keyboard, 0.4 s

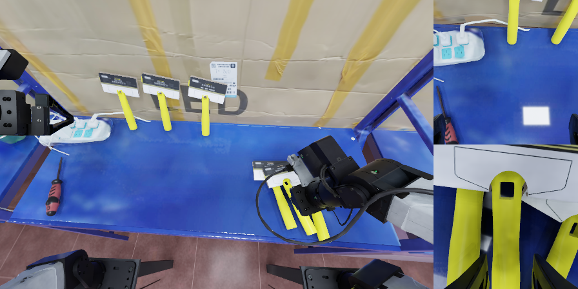R 221 502 135, -4 98 19, 94 -3 33, 36. L -344 271 230, 2 83 56, 100 0 -4, 96. Camera 550, -1 85 52, 100 1 0

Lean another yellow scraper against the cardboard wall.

R> d1 f13 s1 k2 l1 x1
